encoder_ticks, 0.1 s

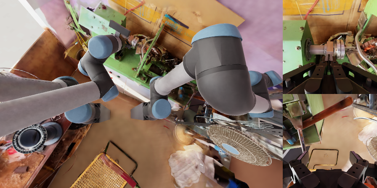R joints -272 -88 109 -100 -104 -51, 54 -667 201, -24 20 -95, -64 -77 0, 85. L joints -241 -112 142 -165 -67 -21, 403 -10 279, 66 -36 -65, -49 -87 -1, 1. Camera -33 26 828, 20 -21 -96, -4 -98 20
-1052,1051,3289,909,861,1465,85,-690,769,3669,175,1290,1805,1

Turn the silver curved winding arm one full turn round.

-1052,1051,3289,909,861,1465,85,-761,795,3816,-52,1367,1780,0
